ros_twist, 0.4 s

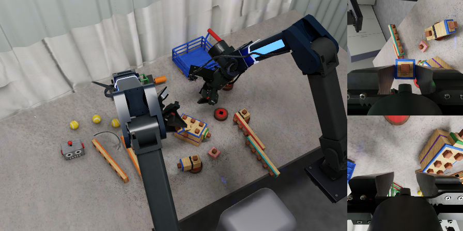R 443 -110 104, 29 43 -86, -75 66 8, 46. L 328 44 176, -43 -67 -60, 39 46 -80, 31. Camera -169 354 1037, 51 -29 -81, -51 -86 -1

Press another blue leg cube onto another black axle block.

right_twist: {linear: {x: 0.032, y: -0.125, z: -0.010}, angular: {x: -0.09, y: 0.04, z: -0.69}}
right_gripper: {position: 0.046}
left_twist: {linear: {x: -0.002, y: -0.002, z: 0.005}, angular: {x: -0.02, y: 0.02, z: 0.01}}
left_gripper: {position: 0.000}
